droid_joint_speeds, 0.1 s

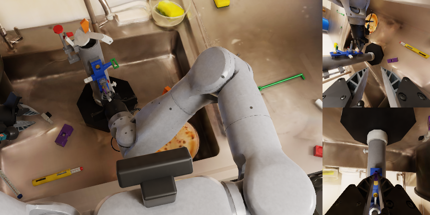R joints -4 -87 -44 -99 -76 38 70, 467 85 175, 90 24 -36, -26 97 -1, 5. L joints -66 -62 117 -111 0 -41 26, 368 280 290, 28 -54 -79, -52 61 -60, 29. Camera -71 19 1115, 43 -9 -90, -21 -98 0

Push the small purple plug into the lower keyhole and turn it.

[-0.08, 0.34, 0.10, -0.17, -0.01, 0.47, -0.41, 1.00, 0.00, 0.00, 0.00, 0.00, 0.00, 0.00, 0.00, 0.65]
